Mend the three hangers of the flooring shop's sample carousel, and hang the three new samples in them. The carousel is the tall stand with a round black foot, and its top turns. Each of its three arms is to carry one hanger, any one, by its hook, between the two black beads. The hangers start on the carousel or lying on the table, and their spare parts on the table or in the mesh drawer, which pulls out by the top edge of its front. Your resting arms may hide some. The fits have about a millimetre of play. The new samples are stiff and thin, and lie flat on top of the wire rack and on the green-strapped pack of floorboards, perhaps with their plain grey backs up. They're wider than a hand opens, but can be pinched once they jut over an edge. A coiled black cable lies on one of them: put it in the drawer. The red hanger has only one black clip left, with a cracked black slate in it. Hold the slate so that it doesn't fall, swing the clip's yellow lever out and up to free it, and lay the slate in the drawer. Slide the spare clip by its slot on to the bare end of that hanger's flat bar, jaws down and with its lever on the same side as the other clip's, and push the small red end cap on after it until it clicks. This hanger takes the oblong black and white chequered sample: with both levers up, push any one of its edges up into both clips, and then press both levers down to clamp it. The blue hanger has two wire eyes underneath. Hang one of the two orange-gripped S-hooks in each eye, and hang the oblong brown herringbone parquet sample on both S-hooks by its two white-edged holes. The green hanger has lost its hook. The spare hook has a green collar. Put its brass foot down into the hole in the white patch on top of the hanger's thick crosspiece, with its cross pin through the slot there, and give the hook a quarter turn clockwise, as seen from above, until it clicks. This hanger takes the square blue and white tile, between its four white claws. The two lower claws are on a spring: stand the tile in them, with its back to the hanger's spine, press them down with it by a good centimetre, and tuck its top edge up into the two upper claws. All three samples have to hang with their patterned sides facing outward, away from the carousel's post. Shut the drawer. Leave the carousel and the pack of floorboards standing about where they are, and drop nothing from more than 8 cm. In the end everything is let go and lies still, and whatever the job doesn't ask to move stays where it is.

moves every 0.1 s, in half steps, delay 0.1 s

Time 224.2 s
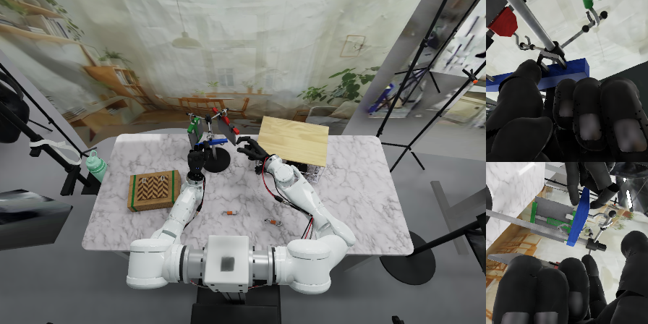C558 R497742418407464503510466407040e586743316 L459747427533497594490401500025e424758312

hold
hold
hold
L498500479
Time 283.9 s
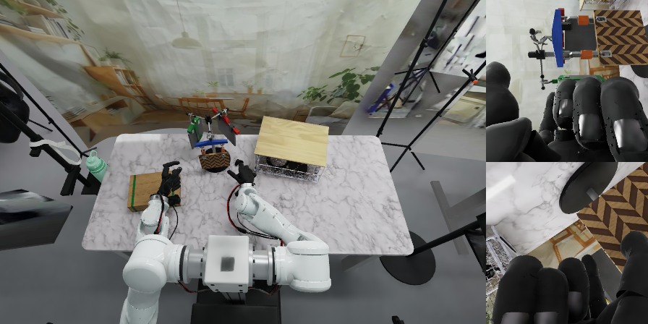C558 R489785415420525555442491419041e565757309 L435743392576469557464553577057e414754257

hold
hold
hold
hold
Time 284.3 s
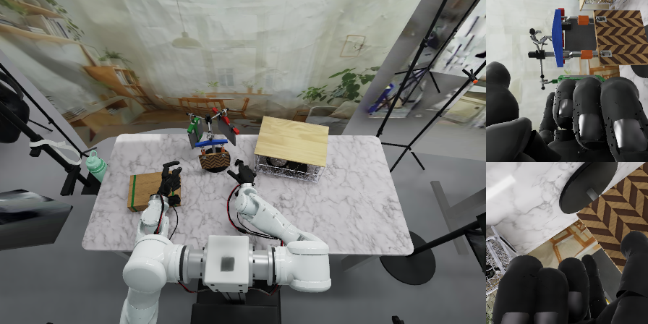C558 R489785415420525555442491419041e565757309 L435743392576469557464553577057e414754257

hold
hold
hold
hold
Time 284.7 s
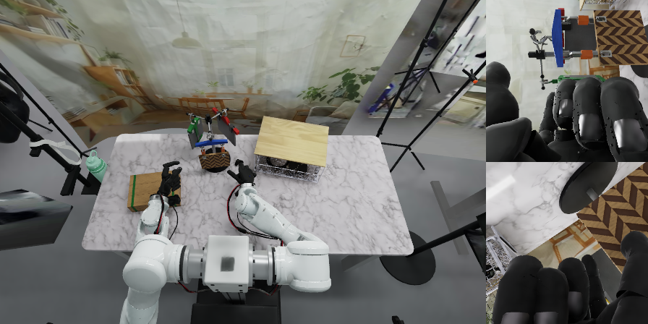C558 R489785415420525555442491419041e565757309 L435743392576469557464553577057e414754257

done
